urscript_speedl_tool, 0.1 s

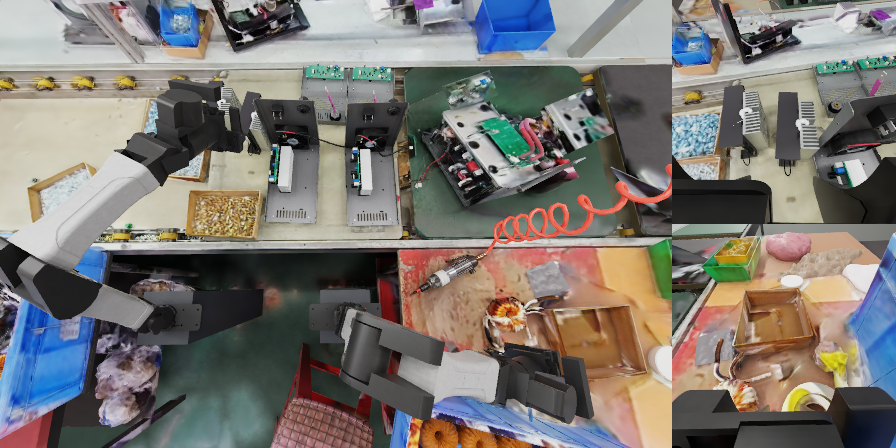R 440 691 -168, 83 55 1, 1 1 -100, 37. L -279 620 377, 14 63 76, 98 1 -19, 74. Camera 853, 0 97 23, 100 0 0

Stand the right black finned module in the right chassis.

speedl(in_tool([0.000, 0.000, 0.000, -0.03, -0.01, 0.02]), a=5) # right
rq_move(128) # right
speedl(in_tool([-0.049, 0.013, 0.062, 0.00, 0.00, 0.00]), a=5) # left
rq_move(1) # left
